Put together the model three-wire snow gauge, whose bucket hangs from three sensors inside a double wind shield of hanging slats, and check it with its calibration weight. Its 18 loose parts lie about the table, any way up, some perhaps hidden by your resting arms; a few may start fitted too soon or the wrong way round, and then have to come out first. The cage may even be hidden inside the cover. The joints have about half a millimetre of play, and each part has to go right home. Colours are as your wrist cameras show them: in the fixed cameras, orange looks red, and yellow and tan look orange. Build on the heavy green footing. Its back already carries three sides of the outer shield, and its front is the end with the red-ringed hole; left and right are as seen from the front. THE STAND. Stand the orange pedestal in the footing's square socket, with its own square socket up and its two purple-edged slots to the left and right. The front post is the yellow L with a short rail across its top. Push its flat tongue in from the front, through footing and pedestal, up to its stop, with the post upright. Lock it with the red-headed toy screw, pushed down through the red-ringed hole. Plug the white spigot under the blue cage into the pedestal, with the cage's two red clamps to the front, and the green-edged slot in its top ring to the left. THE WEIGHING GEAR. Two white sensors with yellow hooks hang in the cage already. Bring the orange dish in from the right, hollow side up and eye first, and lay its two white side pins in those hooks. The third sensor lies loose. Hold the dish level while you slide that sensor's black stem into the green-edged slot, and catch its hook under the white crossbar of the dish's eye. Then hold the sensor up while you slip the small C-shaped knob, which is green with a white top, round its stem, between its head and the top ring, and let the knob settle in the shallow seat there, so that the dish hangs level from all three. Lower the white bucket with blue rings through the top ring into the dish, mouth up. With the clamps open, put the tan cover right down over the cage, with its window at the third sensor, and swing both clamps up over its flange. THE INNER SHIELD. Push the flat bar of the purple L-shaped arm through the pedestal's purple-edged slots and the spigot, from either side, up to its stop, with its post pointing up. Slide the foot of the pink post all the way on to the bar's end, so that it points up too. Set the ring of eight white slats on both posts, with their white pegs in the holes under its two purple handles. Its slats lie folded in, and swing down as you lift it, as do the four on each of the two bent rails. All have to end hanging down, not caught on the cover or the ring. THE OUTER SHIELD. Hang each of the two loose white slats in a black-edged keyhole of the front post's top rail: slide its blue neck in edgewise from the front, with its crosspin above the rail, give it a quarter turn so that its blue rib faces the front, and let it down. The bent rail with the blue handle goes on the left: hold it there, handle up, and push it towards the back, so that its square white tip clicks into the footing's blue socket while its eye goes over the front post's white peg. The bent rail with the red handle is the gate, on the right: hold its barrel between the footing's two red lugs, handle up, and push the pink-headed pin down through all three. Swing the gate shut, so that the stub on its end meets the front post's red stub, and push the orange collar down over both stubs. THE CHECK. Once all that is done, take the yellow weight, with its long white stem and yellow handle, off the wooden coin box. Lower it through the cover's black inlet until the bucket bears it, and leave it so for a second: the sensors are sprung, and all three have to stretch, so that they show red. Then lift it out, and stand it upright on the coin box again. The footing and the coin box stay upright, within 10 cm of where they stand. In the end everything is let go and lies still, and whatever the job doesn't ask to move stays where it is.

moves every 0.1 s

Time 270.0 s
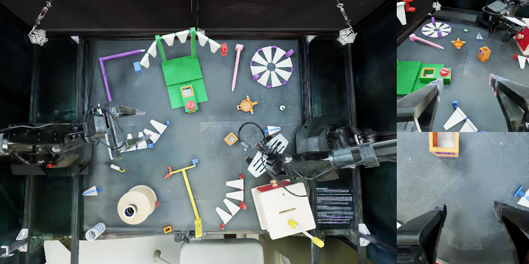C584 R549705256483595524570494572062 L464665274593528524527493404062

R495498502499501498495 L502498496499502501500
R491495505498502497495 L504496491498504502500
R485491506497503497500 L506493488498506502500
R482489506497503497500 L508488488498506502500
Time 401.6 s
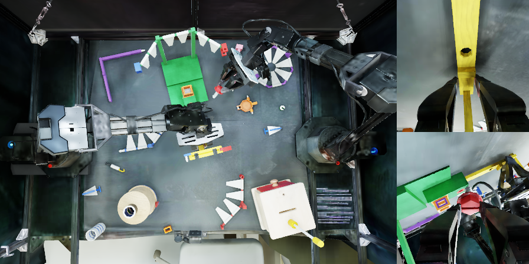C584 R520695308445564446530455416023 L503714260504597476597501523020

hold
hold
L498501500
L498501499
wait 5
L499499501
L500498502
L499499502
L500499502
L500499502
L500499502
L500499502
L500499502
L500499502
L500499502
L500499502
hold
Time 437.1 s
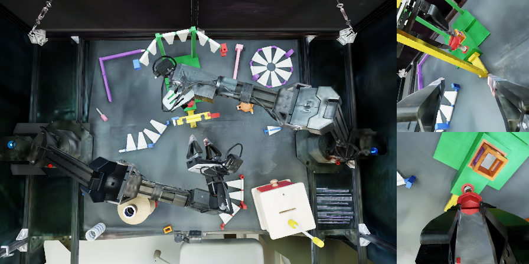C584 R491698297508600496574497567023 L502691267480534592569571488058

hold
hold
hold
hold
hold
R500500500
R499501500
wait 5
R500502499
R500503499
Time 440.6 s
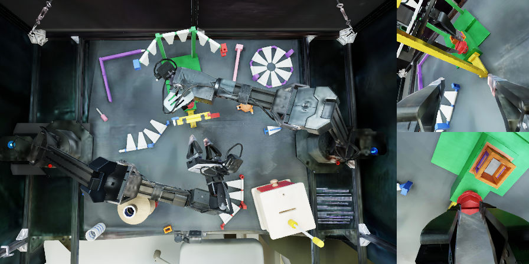C584 R491703297508600496574497567023 L502691267480534592569571488058

R501505500
R501505500
R501506500
R501505500
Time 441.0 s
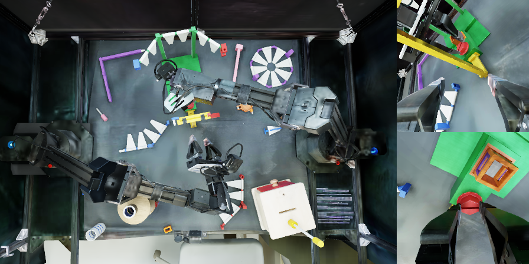C584 R491705297507600496574497567023 L502691267480534592569571488058

R501505500
R501505500499500499490
R501505500
R501504501
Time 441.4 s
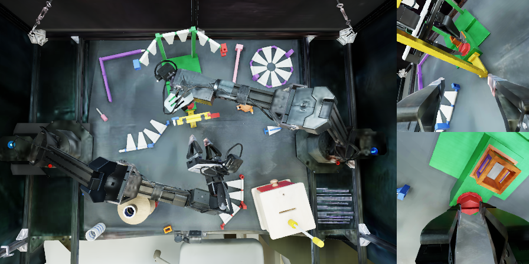C584 R491706297508600496574497567023 L502691267480534592569571488058

R502504501
R502504500
R502504500
R502504500
R502504500
R502504500
R502504500
R502504500
R502504500
R502504500
R502504500
R502504500
R502504500
R502504500
R502504500
R502504500
R502504500
R502504500
R502504500
R502503500
R501501500
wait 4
R500500499500500500514
R500500499500500500513
R500501500500500500510
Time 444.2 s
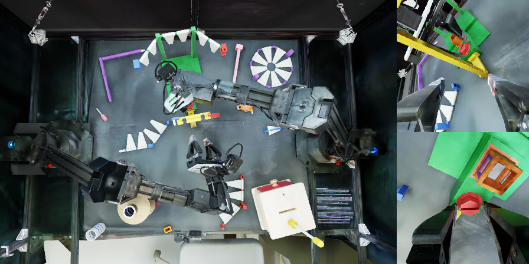C584 R492707297508600496574497567034 L502691267480534592569571488058

R500498501
R499497501
R499497501
R499497500
R499497501
R499497501
R499497500
R499498500
R499498500
R499498500
R499498500
R499498500
R499498500
R499498501
R499498500
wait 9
L499494497498502502500
L499490495496503505500
L499484493495503506500
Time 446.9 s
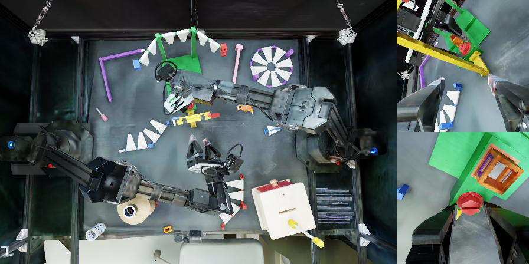C584 R491707297508600496574497567034 L501690266480536591565575485058

L499480492495503506500
L500482492495503504500
L500480491495504503500
L500480490494504504500
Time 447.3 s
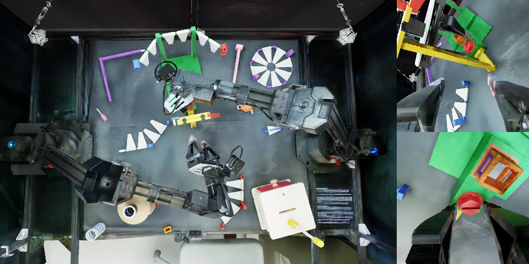C584 R491707297508600496574497567034 L501686265480538590558579480058

L499479490494504504500
L499479490494504505500
L500482491495504503500
L500482492495504502500
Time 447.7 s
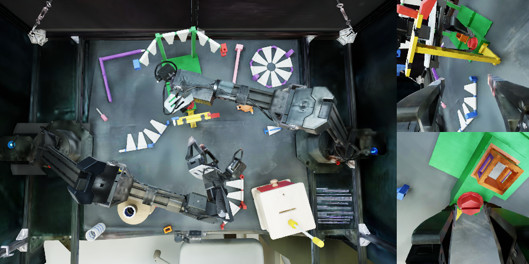C584 R491707297508600496574497567034 L500681263480542588550582472058

L499480491494505503500
L498479491494505505500
L497479491494505505500
L499484492495504503500
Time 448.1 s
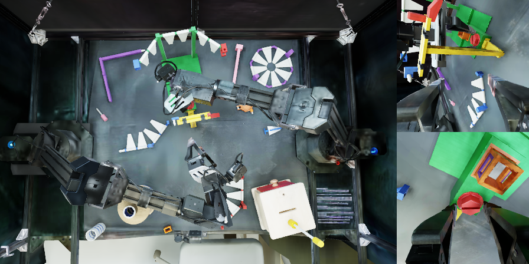C584 R491707297508600496574497567034 L499676261482547586541584463058

L499483492495504502500
L498482491495505503500
L498479491494506504500
L498479490494506505500
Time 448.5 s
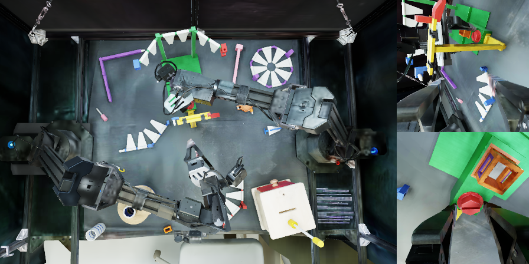C584 R491707297508600496574497567034 L498671259483551585532584456058

L499484492495504502500
L498484493495505502500
L497483492494507504500
L496482490493509506500
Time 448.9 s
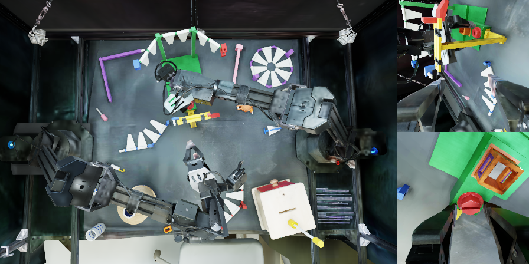C584 R491707297508600496574497567034 L497667258485554583525583450058

L497487492495506505500
L496488491494508506500
L495487490493510508500
L495487490493509506500
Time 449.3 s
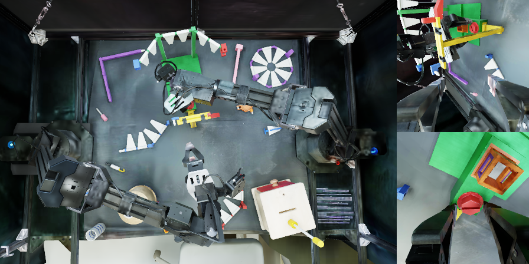C584 R491707297508600496574497567034 L496663255487560579510580441058

L494489489493511507496
L493491488492513510500
L492492486490515511500
L492493486490515512500
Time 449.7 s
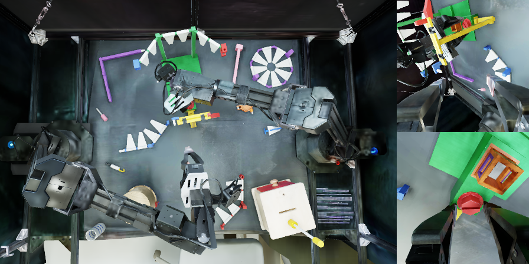C584 R491707297508600496574497567034 L493660251491566574489574433055

L492495486490516511500
L492497486491516511500
L491499485491517511500
L491501484491517511500
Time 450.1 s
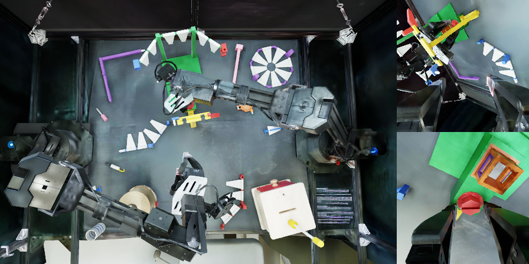C584 R491707297508600496574497567034 L490660247495573568465562430055

R500494501 L493502487492513508500
R500488503 L495501490494509505500
R498483503 L496501492496507504500
R498480503501501502500 L496502492496507504500
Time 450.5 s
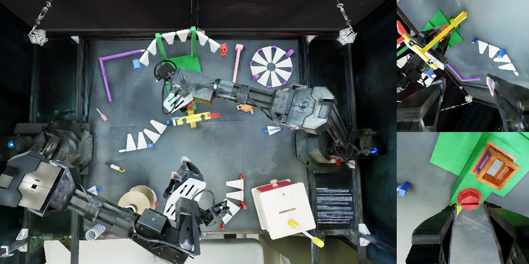C584 R491704297509599495574496567034 L488660244496577563453554431055

R498479504 L496501492496508504500
R498483504 L497500493497506502500
R498484507501502505500 L496500493497506502500
R497483510502503507500 L496501492496507503500
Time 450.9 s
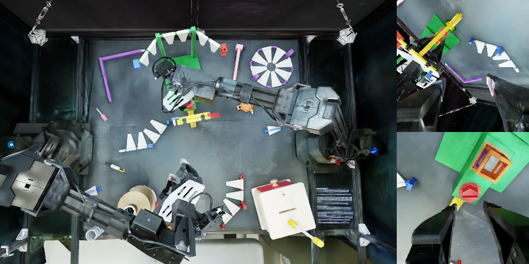C584 R490698297505600496574498567034 L487660243498579561446550433055

R498483512503504508500 L496501491496508504500
R500485513503504508500 L496502491496508504500
R501485513502504508500 L495502492496507504500
R502486513502505509493 L495502491496508504500
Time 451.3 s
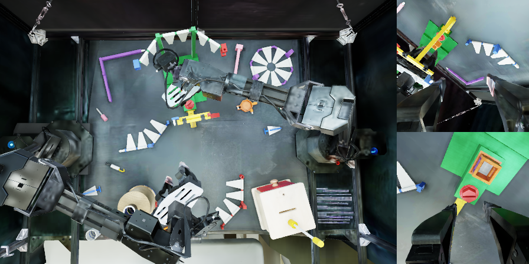C584 R489693300496600499576503565034 L486660241499581558438545435055

R502487512502505509493 L495502491496508504500
R502486512502504509500 L494502491495508504500
R502486511502504508500 L494502491495508504500
R503487511502503508500 L495502491496508504500
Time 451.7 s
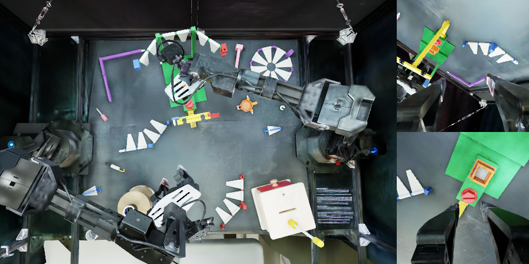C584 R489686303484599502578511562028 L484661239499584554430538440055

R503488508502502506500 L496502491497507503500
R503487505501500505500 L496503492497506503500
R503486502500499504500 L496502492497506502500
R503485503500498504500 L496502493497506502500
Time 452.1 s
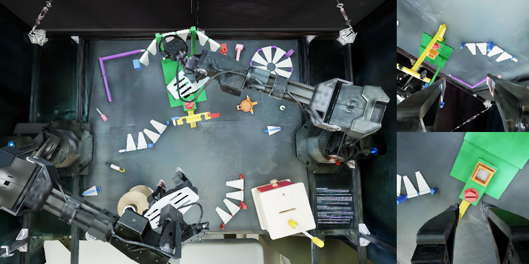C584 R489681304478597503577515562028 L482661237500586552425534443055

R503485503501498505500 L496502492497506502500
R503486503501498505500 L497503492497505503500
R503486503501498504500 L497503492497505503500
R503489504500498503500 L497503493497505503500
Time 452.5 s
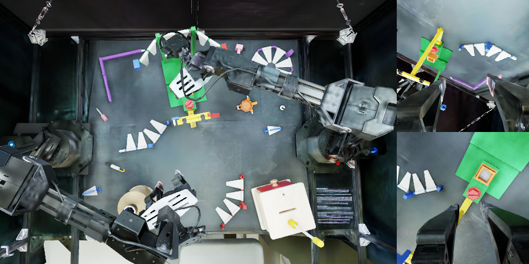C584 R489674303471596503573520565028 L481661236500587549421530447055

R504489502500498503500 L496502493497505502500
R504488500500497502500 L496502493497505502500
R504487500500496502500 L496502493497506502500
R504487499500496502500 L496503492497506502500
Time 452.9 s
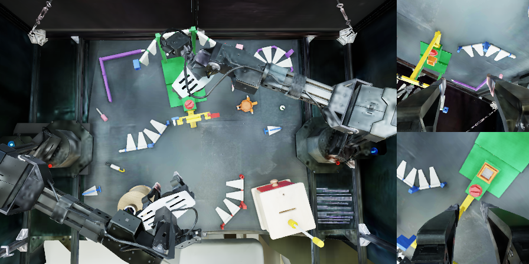C584 R490670302468595502569522569028 L480661234501588547417527451055

R503486499500496503500 L496503492497506502500
R502485500500496503500 L497503492497505503500
R502485499500496502500 L496503492497505503500
R502485500501496502500 L496503493497505502500
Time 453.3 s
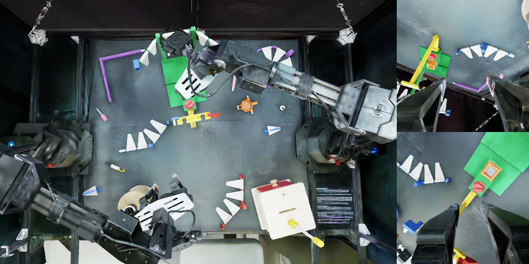C584 R490664300466594500565523573028 L479661233501590544414523455055

R501488502501498502500 L497503494498504502500
R500489501500498503500 L497503493498504502500
R500489500500497503500 L497504493498504502500
R500489500501497503500 L497503493498505502500
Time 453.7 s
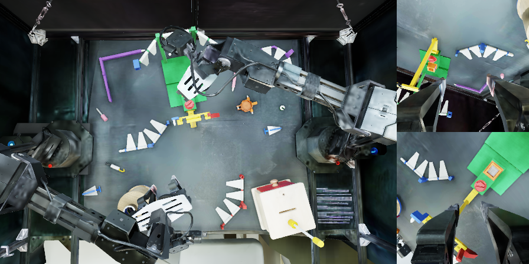C584 R491661299464593499561525575028 L478661232501590543412521458055

R500490501501497502500 L497502494498504502500
R500491500500498502500 L497503494498504502500
R500492500500498502500 L497503494498504501500
R500492500500498502500 L498503494498503501500
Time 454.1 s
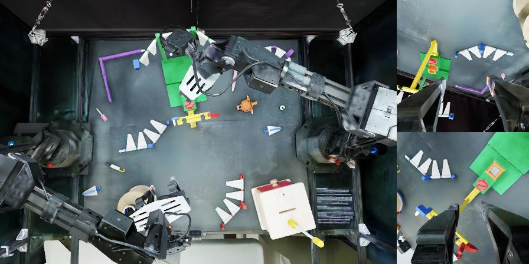C584 R491658298462592498558525577028 L477661231502591541410520461055

R499493500501498502500 L498503494498503502500
R499493501 L498503495498503502500
R499494500500498502500 L498503495498503501500
R499495500 L498503495498502501500
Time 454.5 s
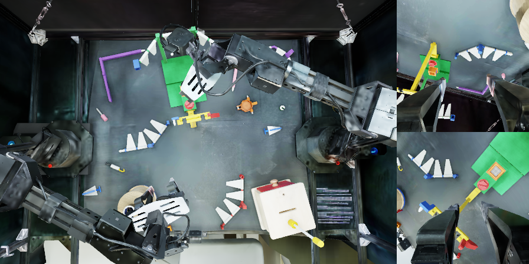C584 R491655297461592498556526579028 L476661231502592540409518463055

R499495500500498502500 L499503495
R499495501 L499503495499502501500
R499496501501498501500 L498503495499503501500
R499496501 L498503494499503501500
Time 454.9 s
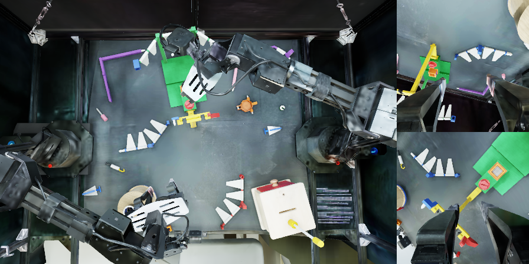C584 R492654296460592497554526580028 L476662230502592539408517464055

R499495500 L499502495498503501500
R498495500500498502500 L498503496499502502500
R498495499 L498502497499502501500
R499495499 L498502497
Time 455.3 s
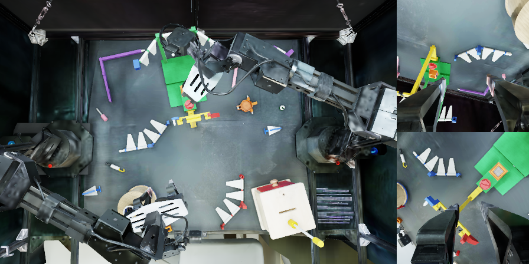C584 R492652296459591497553527581028 L475662230502592539408516466055

R499496500500499501500 L499502497499502501500
R498497501 L500502497
R498498501 L500502497
R498499501 L500502497
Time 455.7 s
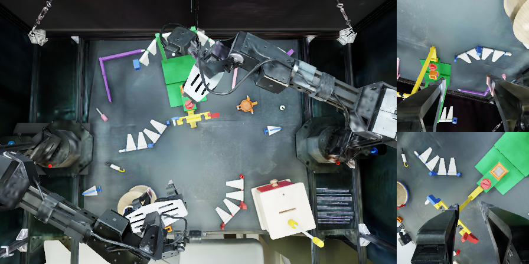C584 R492651295459591496552527581028 L475662229502592538407516467055

R498500501 L500502498
R498500501
R498501502
R498501502
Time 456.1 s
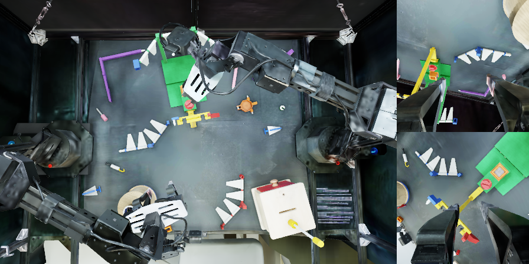C584 R492651295458591496552527581028 L475662229502593538407516467055

R499502502
R500503502
R500503502
R500503502
R500502501
R500502501
R500502500
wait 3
R498497495501498501500 L498500499499502501500
R497494490501496502500 L497500497498504502500
R495491486501494504500 L496500496497505502500
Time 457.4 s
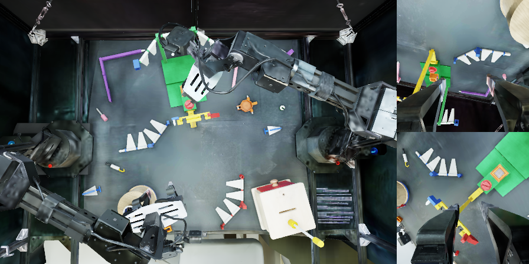C584 R491651296458591496551527582028 L475663228501593537406514469055

R494488482501494504500 L495499496497505501500
R494487479501493504500 L495498496497505501500
R495484478501493505500 L495496495497505501500
R495482478501493506500 L495497496497505501500
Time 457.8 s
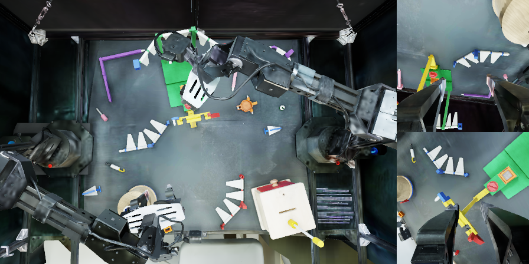C584 R489649291455589493543528586028 L473664227501594534404510476055

R496484483501495505500 L496496497498504500500
R496488482501496504500 L496496497498504500500
R494490481501496504500 L495496497497504500500
R493490478501495504500 L494497496497504500500
